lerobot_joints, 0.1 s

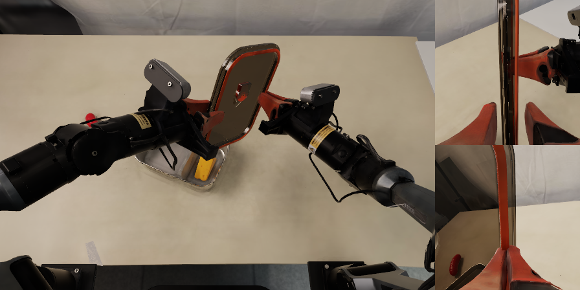R joints 8 83 -26 -44 -50 54, 338 -136 231, 76 62 -18, 50 -74 -44, 2. L joints -43 77 -56 -35 13 28, 267 -25 295, 53 -71 -46, -75 -65 13, 24. Camera -16 -34 738, 45 0 -90, -1 -100 0
{"right_j1.pos": 8.3, "right_j2.pos": 82.7, "right_j3.pos": -26.4, "right_j4.pos": -44.3, "right_j5.pos": -50.0, "right_j6.pos": 54.3, "right_grip.pos": 2, "left_j1.pos": -43.0, "left_j2.pos": 77.3, "left_j3.pos": -56.0, "left_j4.pos": -34.9, "left_j5.pos": 13.3, "left_j6.pos": 28.3, "left_grip.pos": 23}

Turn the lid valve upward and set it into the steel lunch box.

{"right_j1.pos": 8.5, "right_j2.pos": 82.7, "right_j3.pos": -26.3, "right_j4.pos": -43.6, "right_j5.pos": -49.9, "right_j6.pos": 53.6, "right_grip.pos": 0, "left_j1.pos": -43.7, "left_j2.pos": 78.0, "left_j3.pos": -55.9, "left_j4.pos": -33.1, "left_j5.pos": 11.4, "left_j6.pos": 26.6, "left_grip.pos": 0}
